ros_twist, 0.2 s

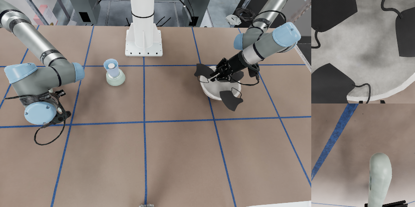R 457 -483 83, -59 -47 -66, 56 -82 8, 15. L 408 366 141, -8 -41 -91, 98 -18 0, 29. Camera 803 5 703, -41 7 -91, 6 100 5

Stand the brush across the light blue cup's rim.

right_twist: {linear: {x: -0.103, y: 0.220, z: 0.160}, angular: {x: 0.32, y: 0.75, z: 0.56}}
right_gripper: {position: 0.000}
left_twist: {linear: {x: 0.000, y: 0.000, z: 0.000}, angular: {x: 0.00, y: 0.00, z: 0.00}}
left_gripper: {position: 0.030}
